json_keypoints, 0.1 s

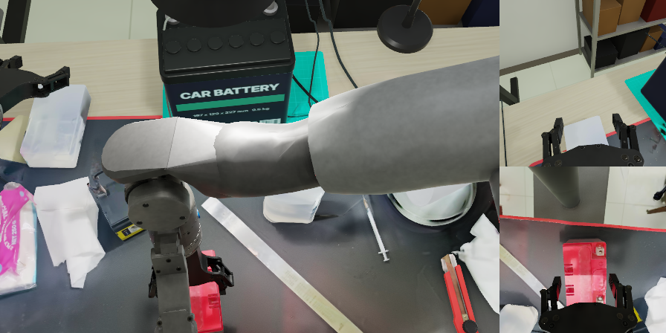R 237 97 105, -26 -3 -97, -12 99 -1, 72. L 574 335 142, 79 -22 -57, -27 -96 1, 72. Camera 121 22 823, 38 -1 -92, -2 -100 0
{"right": {"points": [267.6, 101.3, 221.1, 242.2, 51.5, 105.5, 231.6, 142.7, 105.0]}, "left": {"points": [479.0, 361.4, 210.5, 561.4, 290.1, 142.3, 586.0, 379.1, 141.4]}}

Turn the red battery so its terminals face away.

{"right": {"points": [268.4, 101.7, 214.3, 242.9, 52.0, 98.4, 232.7, 143.9, 98.1]}}
